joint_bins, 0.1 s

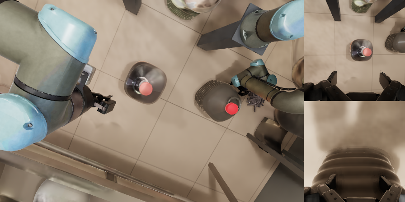R joints -35 21 85 -200 -121 81, -234 -637 121, -47 23 -85, -43 -90 -1, 88. L joints 267 -95 101 -96 -84 -3, -461 170 988, 0 -12 -99, 0 -99 12, 87. Camera -314 85 1531, -18 -14 -97, 43 -90 5

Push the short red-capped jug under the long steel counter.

127 128 128 128 128 127 255 128 128 128 128 128 128 253
